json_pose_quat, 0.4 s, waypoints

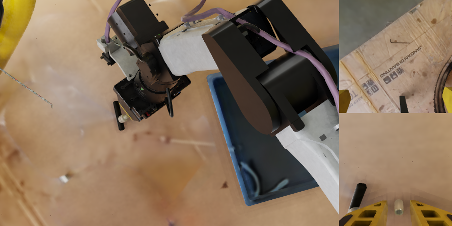R 342 -232 15, -1 0 -100, 61 -79 0, 23. L 275 503 658, 45 -1 -89, 1 -100 2, 94. Camera -9 2 1289, 25 -21 -95, -2 -98 21
{"right": {"position": [0.342, -0.232, 0.015], "rotation": [0.001, -0.946, -0.324, 0.005], "gripper": 0.023}, "left": {"position": [0.275, 0.503, 0.658], "rotation": [0.007, 0.972, 0.006, 0.234], "gripper": 0.094}}

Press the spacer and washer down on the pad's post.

{"right": {"position": [0.351, -0.224, 0.051], "rotation": [0.000, -0.945, -0.328, 0.007], "gripper": 0.024}}
